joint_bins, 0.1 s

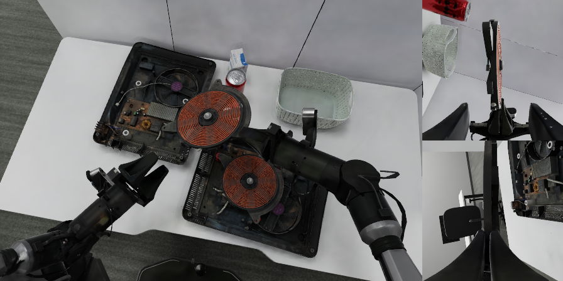R joints 16 87 -57 85 47 -16, 334 -54 286, 38 86 -33, -14 -30 -94, 3. L joints -43 66 -8 -15 -56 -98, 241 119 250, 83 -56 2, 15 26 95, 50. Camera 98 -27 859, 34 7 -94, 20 -98 0

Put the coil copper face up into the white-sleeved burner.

128 128 128 128 128 127 0 128 128 128 128 128 128 128
